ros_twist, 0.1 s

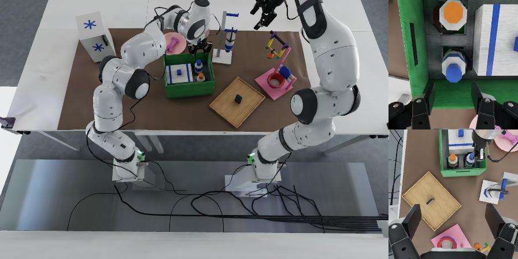R 460 -240 505, -3 44 -90, 100 8 0, 86. L 541 -13 186, 0 1 -100, -13 99 1, 52. Camera -310 20 1193, 36 -1 -93, 1 -100 1

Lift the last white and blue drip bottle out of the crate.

right_twist: {linear: {x: 0.000, y: 0.000, z: 0.000}, angular: {x: 0.00, y: 0.00, z: 0.00}}
right_gripper: {position: 0.086}
left_twist: {linear: {x: -0.002, y: 0.003, z: -0.107}, angular: {x: 0.00, y: 0.00, z: 0.00}}
left_gripper: {position: 0.052}
